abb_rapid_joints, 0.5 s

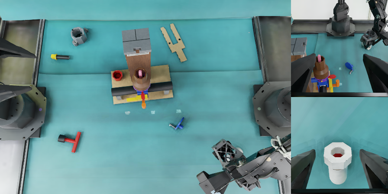R joints 38 5 38 1 55 2, -172 -260 28, 9 -12 -99, 81 59 0, 55. L joints -1 -65 43 1 29 -2, -1 229 404, -1 -99 -14, -100 1 1, 59. Camera -158 -3 784, 26 2 -96, 0 -100 -2
T_ROB_R: MoveAbsJ [38.3,4.7,38.5,0.8,55.3,2.0], vmax, fine, tool0;
T_ROB_R: g_MoveTo 54.6;
T_ROB_L: MoveAbsJ [-1.2,-65.3,43.2,1.3,28.7,-2.2], vmax, fine, tool0;
T_ROB_L: g_MoveTo 59.2;

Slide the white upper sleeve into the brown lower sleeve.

T_ROB_R: MoveAbsJ [38.1,5.2,39.1,0.9,55.1,1.6], vmax, fine, tool0;
T_ROB_R: g_MoveTo 53.6;
T_ROB_L: g_MoveTo 60.1;
